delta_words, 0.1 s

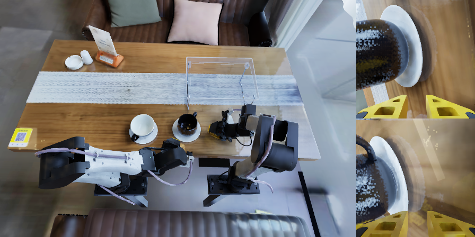R 167 840 382, -75 62 23, 60 78 -17, 15. L 8 815 307, 33 64 69, -20 76 -61, 15. Camera 873, 2 88 47, 100 -2 0

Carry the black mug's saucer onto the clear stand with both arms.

R left 6 down 1 near 6 tipnear 1 tipleft 2 close 1 L right 2 down 11 away 2 tipaway 3 cw 3 tipleft 3 close 1
